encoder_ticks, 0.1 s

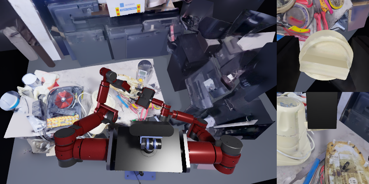R joints 140 -95 13 79 14 -28 -157, 437 85 343, 46 84 -29, 89 -41 20, 78. L joints -133 -118 102 -82 -19 117 -10, 466 144 337, -3 -50 -87, -46 -76 46, 37. Camera -85 47 1392, 46 1 -89, 3 -100 1
3641,964,2199,2945,2207,1730,259,78,531,711,3208,1115,1834,3381,1939,37

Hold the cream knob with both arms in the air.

3641,964,2199,2945,2208,1730,258,77,531,711,3208,1115,1834,3381,1939,0
